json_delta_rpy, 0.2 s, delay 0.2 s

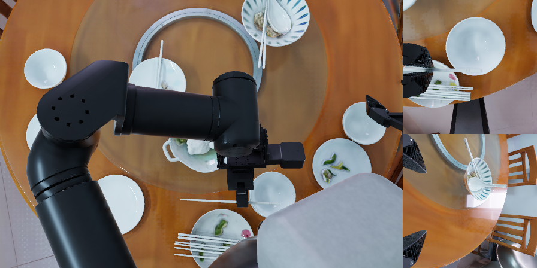R 377 -343 215, 79 21 -58, 26 -97 0, 92. L 158 21 133, -49 -7 -87, -87 17 47, 5. Camera 169 123 1002, 19 -3 -98, -14 -99 0

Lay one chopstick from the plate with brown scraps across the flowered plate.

{"left": {"position": {"x": 0.4, "y": -0.3, "z": 0.2}, "rotation": {"roll": -0.1, "pitch": 0.2, "yaw": 0.2}, "grip": 0.00}}
